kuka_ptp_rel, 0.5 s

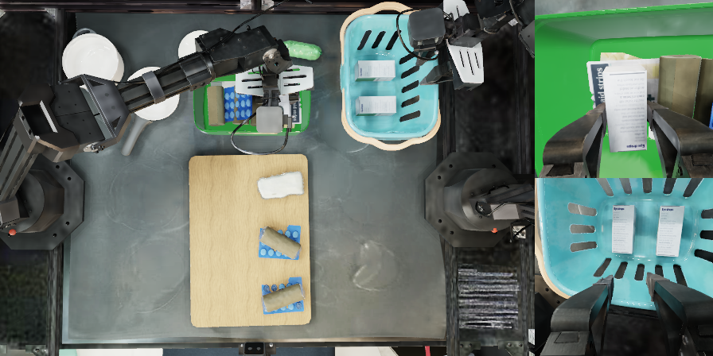R joints -72 -9 27 20 79 -81, 237 -309 158, -21 29 -93, 98 10 -19, 31. L joints 28 45 -30 -16 73 123, 211 -55 37, -21 -18 -96, -1 98 -18, 35. Camera 16 -9 868, 4 -2 -100, 0 -100 2

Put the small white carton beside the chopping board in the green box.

R: PTP_REL {A1 0.24, A2 0.08, A3 0.30, A4 0.07, A5 -0.40, A6 0.02}
R: GRIP(34.0)
L: PTP_REL {A1 0.07, A2 -0.02, A3 0.24, A4 0.02, A5 -0.24, A6 0.08}
L: GRIP(33.4)
